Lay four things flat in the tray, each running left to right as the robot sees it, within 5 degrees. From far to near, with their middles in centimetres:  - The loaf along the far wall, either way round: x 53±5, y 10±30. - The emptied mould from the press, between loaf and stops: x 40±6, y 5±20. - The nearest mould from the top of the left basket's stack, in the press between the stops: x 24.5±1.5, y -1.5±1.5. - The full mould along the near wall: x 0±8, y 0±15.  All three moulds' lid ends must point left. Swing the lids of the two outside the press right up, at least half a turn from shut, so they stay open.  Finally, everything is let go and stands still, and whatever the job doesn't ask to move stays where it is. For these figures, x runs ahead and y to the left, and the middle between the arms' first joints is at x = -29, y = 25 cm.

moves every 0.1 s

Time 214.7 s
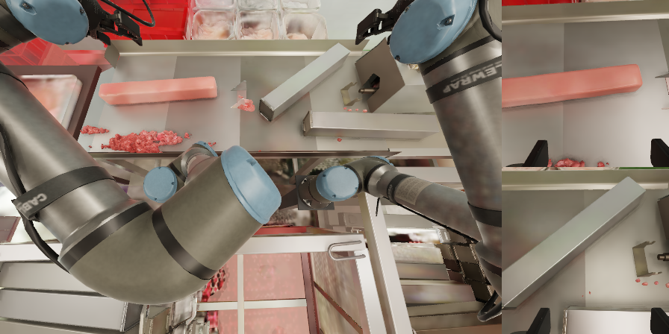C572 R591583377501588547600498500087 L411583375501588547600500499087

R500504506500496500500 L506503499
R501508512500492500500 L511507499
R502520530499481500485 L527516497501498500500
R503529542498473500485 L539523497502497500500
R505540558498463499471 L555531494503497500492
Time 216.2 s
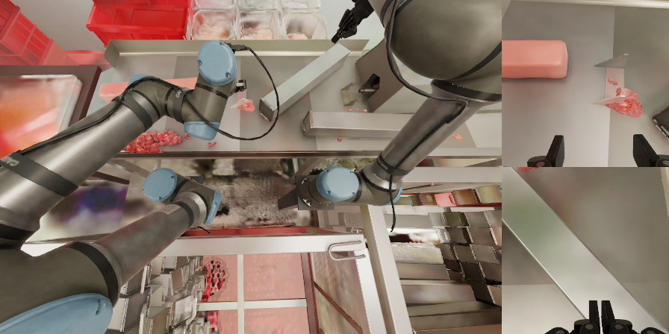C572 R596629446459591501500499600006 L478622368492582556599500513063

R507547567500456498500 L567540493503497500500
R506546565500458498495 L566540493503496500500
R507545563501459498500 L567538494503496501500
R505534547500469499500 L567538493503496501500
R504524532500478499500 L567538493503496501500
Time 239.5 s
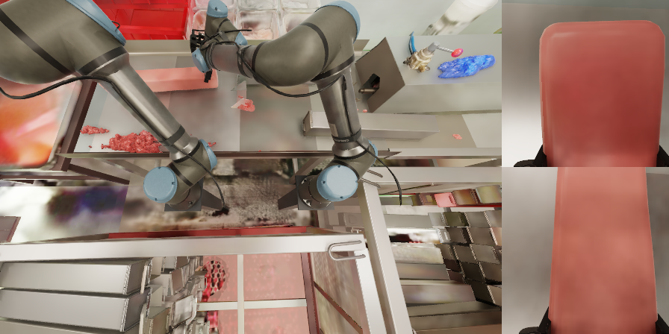C572 R441669437460592495489500599075 L331670428501600499492501600077

R507499554 L506496564
R507499555500503500490 L506496565501503501490
R508498555 L506496565
R507498554500503500490 L506496565501503500490
R508498554 L507496565
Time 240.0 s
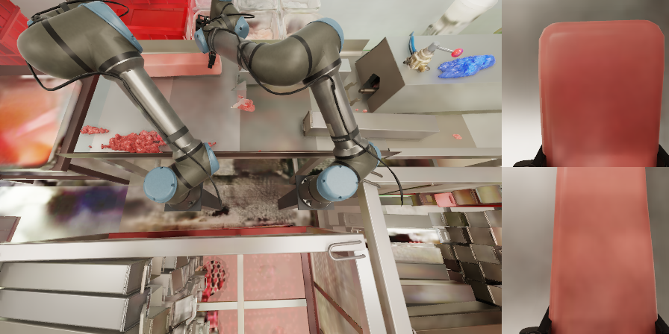C572 R444669461460592497493500600075 L334670457500600499496501600077

R514499549500502501490 L512496559501503500490
R521499545500502501490 L519496553
R534499534 L532496540
R542498528 L540495532
R552498519 L551496521
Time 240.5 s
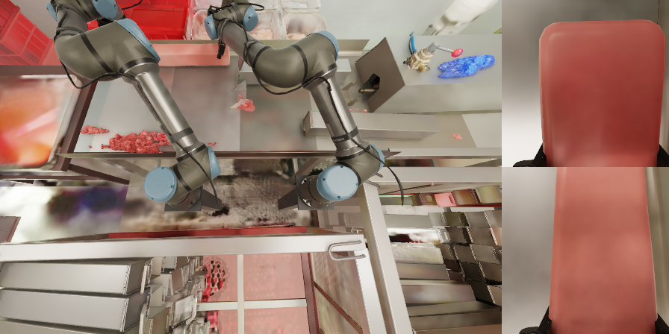C572 R457670478460592497496501600075 L347671476501600499498501600078

R555496517 L554495519
R558496511 L557495513
R558495509 L557493510
R559495504 L558493506
R559495503 L558494504
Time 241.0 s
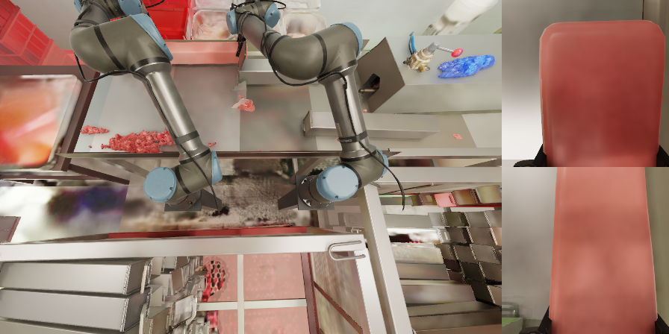C572 R484671482460592497496501600075 L374672481501600499498501600077

R559496502 L558494503
R558496502 L557494503
R559496502 L557494503
R559496501 L558494503
R560497502 L559494503
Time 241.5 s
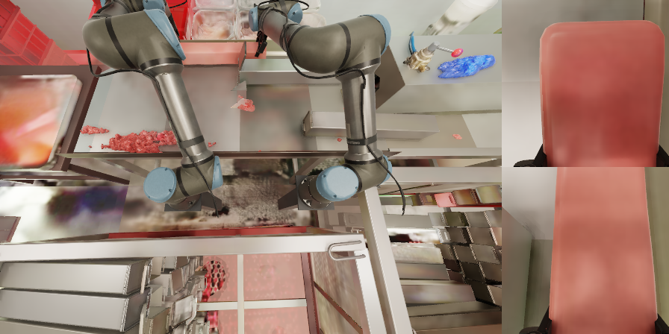C572 R511672483460592497496501600075 L400673481501600499498501600077

R559497502 L558494503
R558497502 L557495502
R558497501 L557495502
R546499501 L545498502
R535502501 L534500502
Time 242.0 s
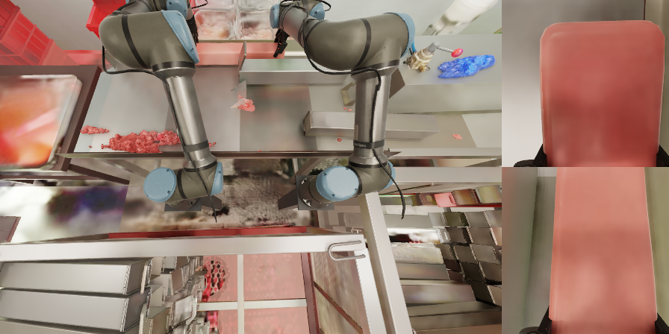C572 R535673483460591497496501600075 L425674481500600499498501600077

R516505501 L515503502
R508507501 L507505502
R500507501 L500505502
R500506500 L499504501
R500502501 L499500502
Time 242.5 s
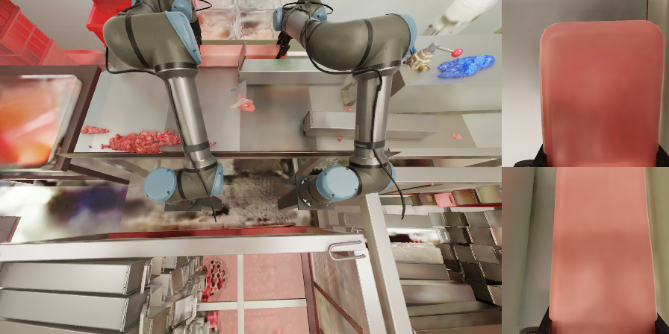C572 R538675484460591498496501600075 L428676481500600499498501600077

hold
L499499502
L499499502
L499499502
L499499501
L499498501
L499498501
L499498501
L499498501
L499498501
L499498501
L499498501
R500500500501500500514 L499498501500500500514
R500500500501500500512 L499498501500500500510
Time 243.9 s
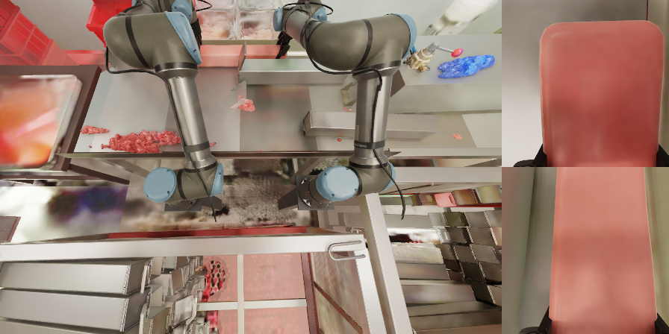C572 R538676484459591498496500600078 L428676482500600499498501600078

R500500500500500500512 L499498501500500500510
R500500499499500500507 L499499501501500500507
R500502498
R500505498
R500505498
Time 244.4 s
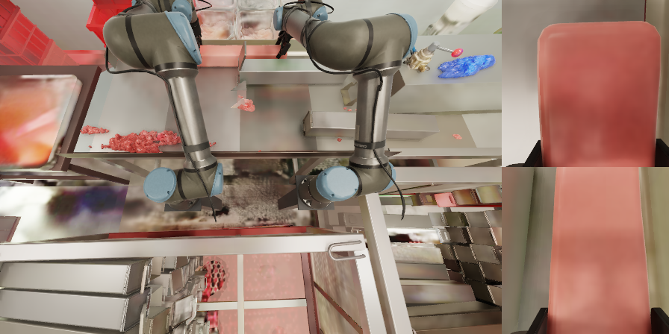C572 R538674484459591498496500600087 L428676482500600500498500600087

R500505498
R500504498
R500503498
R500502498
R501499499 L500496500
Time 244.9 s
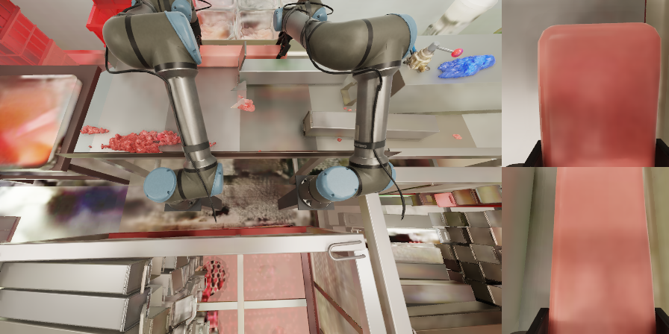C572 R538675484459591498496501600087 L428676482500600500498500600087

R502495500 L500494500
R506486501 L500486500
R509479501 L500479500
R512471502 L500471500
R512469501 L500469500
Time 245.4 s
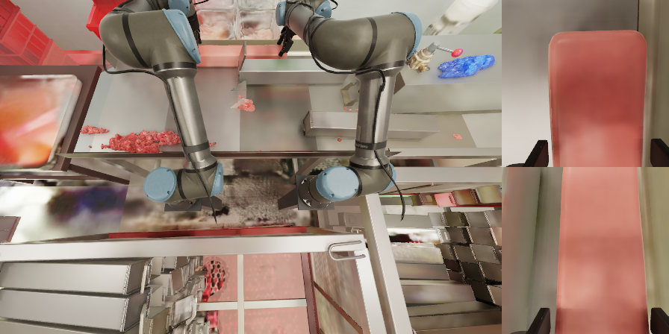C572 R541669483459591497496501600087 L428668482500600500498500600087

R514467500 L499468498
R515468497 L497468495
R522471485501500499500 L488471480500501500500
R528474473501500498500 L479474467
R537479454501501497500 L466480446
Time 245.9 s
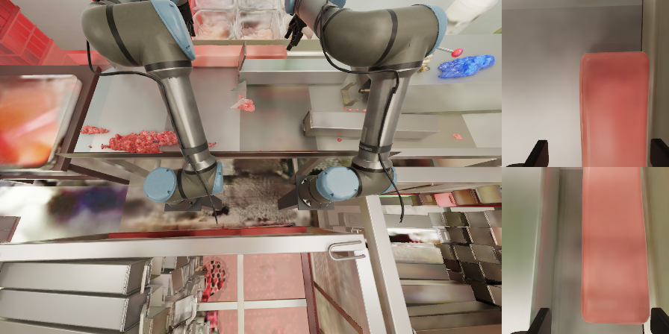C572 R551658477461592497496501600087 L422655473500600500499500600087

R542482445501501497500 L459483436500501501500
R546485437501501496500 L454485426
R546485437501500496500 L454485426500502500500
R546485435501500496500 L453486425
R546485435501500497500 L453486425500502500500
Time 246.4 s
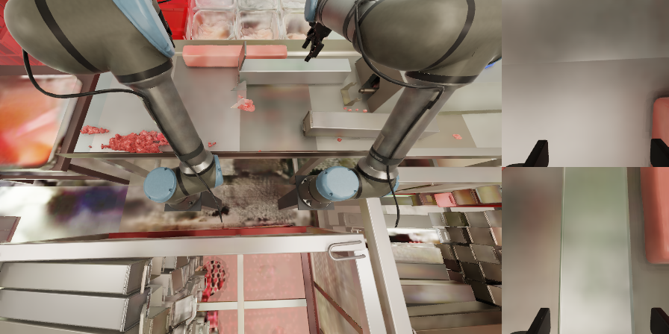C572 R571651448466594498496501600087 L402648441500600500501500600087

R547486435500501497500 L453486425
R547486435500501496500 L453485425499502500500
R547486435500501496500 L453486425
R546486434501500496500 L453486425499502500500
R546487435501500497500 L453486425
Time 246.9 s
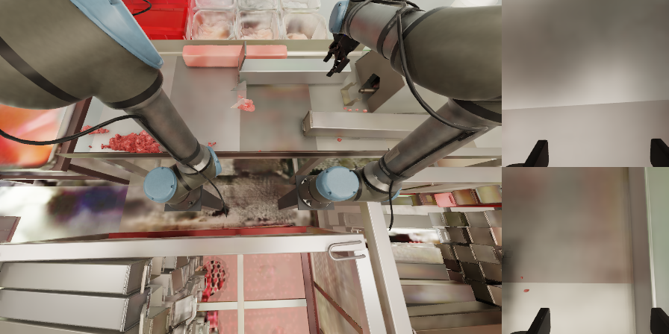C572 R593646419471596499497501600087 L380641407500600500504500600087

R546487434501500496500 L453486425500502500500
R547487435500501496500 L454487424
R547486434500501496500 L455488423500502500500
R547487435500501496500 L457490423
R546487434501500496500 L457491422500502501500
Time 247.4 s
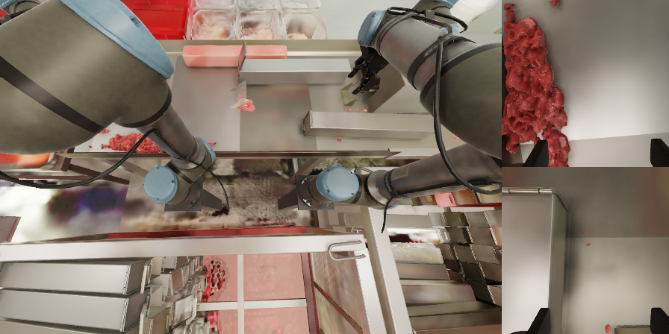C572 R614640389477597499498501600087 L360635372499600500506500600087

R550490441501500497500 L459492421500501502500
R553492447500500497500 L459492420500502502500
R561498461500501498495 L461494420500502502500
R566502469500501498495 L461495420
R574507482501501499490 L462496419500501502500
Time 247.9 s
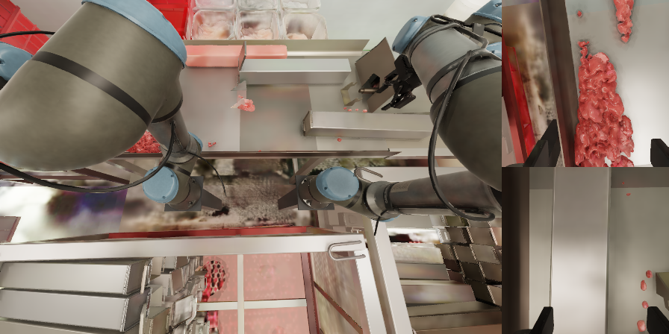C572 R640639369481598500499500600082 L341632336496600501509500600087

R577510489500501500494 L462495419500501503500
R580512494500501500489 L468496418500502504500
R581512494500501500494 L472496418500502504500
R580513493500500500489 L480497417501502505500
R581513494500500500494 L484498417501502506500
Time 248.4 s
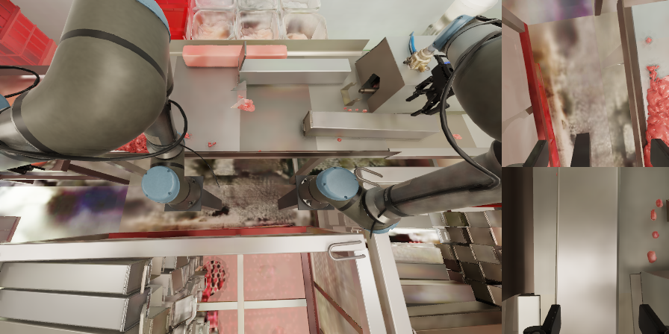C572 R676645366481598500500500600068 L328630298489599501511500599087

R580513494500501500491 L494498416501502508500
R580512494 L499499415501502509500
R580512493500501500495 L507499414502502510500
R580513493 L511500413502502510500
R578512493 L518501415502502511500
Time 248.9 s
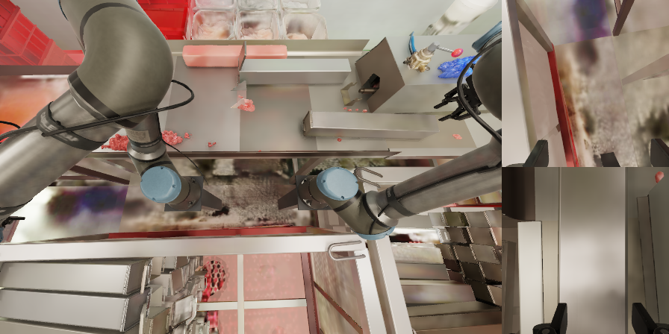C572 R709650364480598500501500600060 L329629263476597504514500599087

R575512494 L521501416502501512500
R556509495 L527502422502501513500
R539507497500501500500 L531503427502502513500
R516502498 L540505435503502513500
R508500499 L545506440503502514500
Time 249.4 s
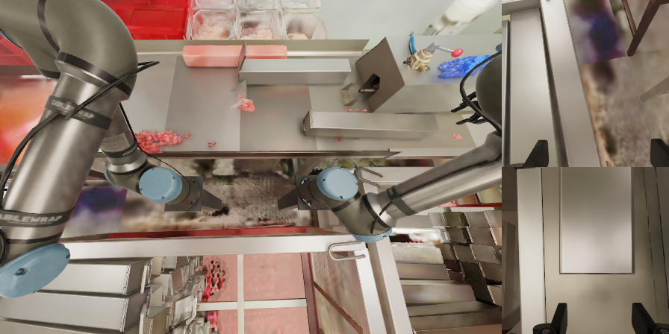C572 R732654362480598500502500600060 L344630225455589508517500599087

L554508447503501515500
L558509452503502515500
L565510459504502516500
L568510462504502516500
L571510464503501517500
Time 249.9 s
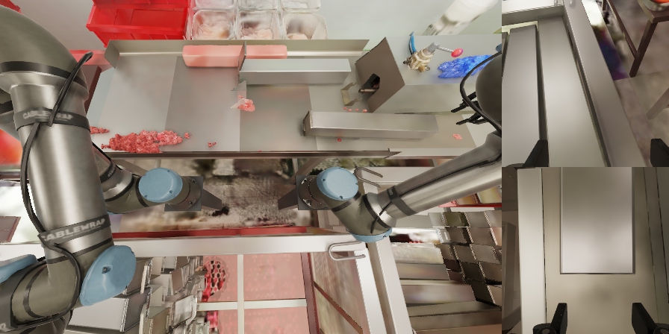C572 R732654362480598500502500600060 L372634205435575513520499598087

L571510464503502516500
L567516469503502515500
L563521473503502514500
L555531481503501512500
L551535486503501511500
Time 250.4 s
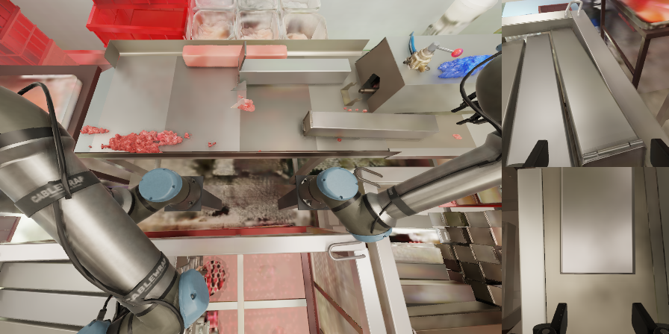C572 R732654362480598500502500600060 L401644193421558518522500598087

L543545495503501509500
L539551500502500508500
L533555505502500506500
L531555506502500506500
L522542505501501504500
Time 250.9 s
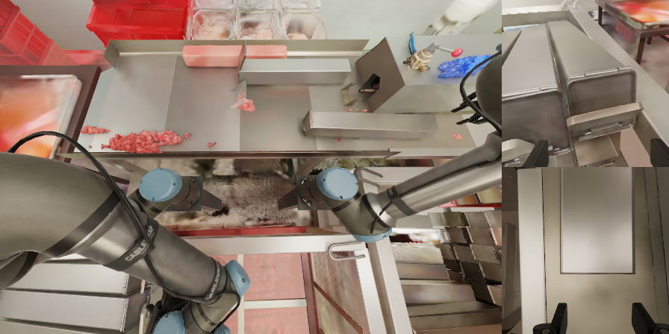C572 R732654362480598500502500600060 L418666193415549520523500597087

L515529504501500504500
L506512502
L503506501
hold
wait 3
R500505500 L499500501504499500500
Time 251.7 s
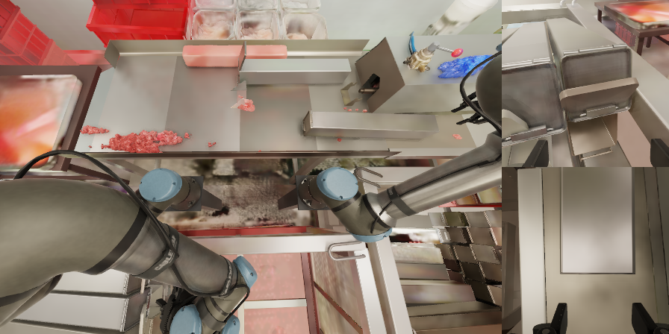C572 R732654362480598500502500600060 L420672194414547520523500597087

R499510500 L498501501507498501500
R498522500 L496502503517496503500
R496531500 L494503504525494505500
R495535500 L492504506535491506500
R495532501 L491505507540489507500
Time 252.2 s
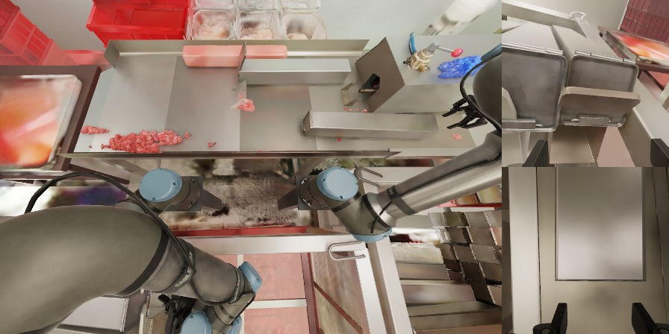C572 R731663362481598500502500600060 L418673195409533526515467593087

R495528501 L490505508543488507500
R495525501 L490505507544488508500
R494518500 L490505506544488508500
R493512500 L491506506544488508500
R493506501 L491505506543488507500
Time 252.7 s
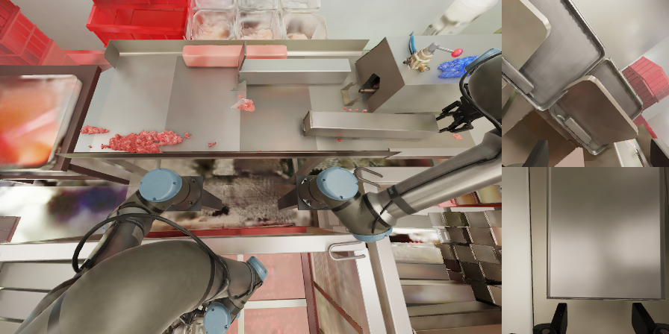C572 R729672361481598500502500600060 L414675198402504521508415553087

R493503501 L491505507543488507500
R495501502 L488505506540489507500
R496501501 L485506505537490507500
R495500502 L476505503525493505500
R493501501 L470505501516496503500
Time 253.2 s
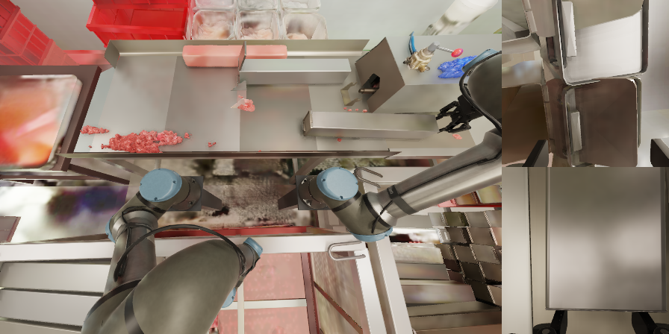C572 R728672361481598500502500600060 L408678200401488503512401504087

R491501501 L466504500505499501500
R492501501 L466503500
R491500501 L470501500
R490501502 L473499500
R489501502 L482495500
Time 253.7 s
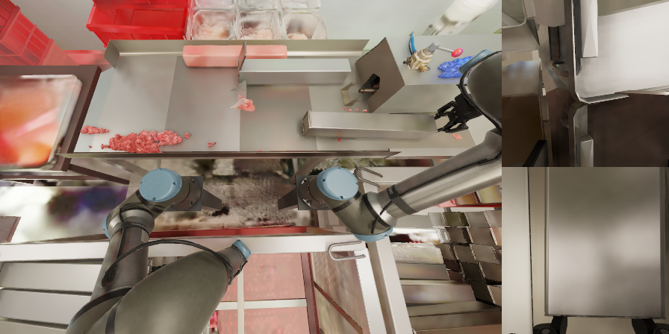C572 R724672361481598500502500600060 L394679200401487502513401500087

R490501502 L487491500
R489501502 L493488500
R490501502 L495487500
R489501502 L497489501
R490500502 L497491502
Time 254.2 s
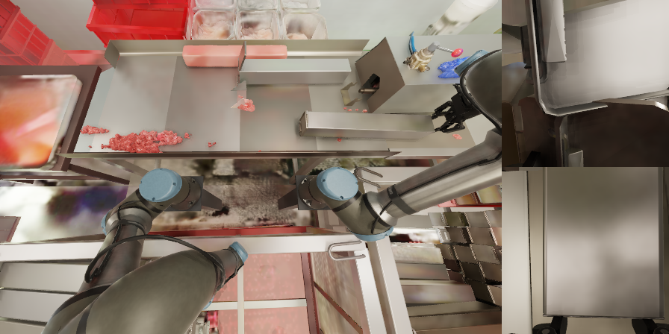C572 R721672362481598500502500600060 L391674200401487502513401501087

R490500501 L499494502
R490501501 L501495501
R490501502 L505496501
R489501502 L509497501
R489501502 L515496501
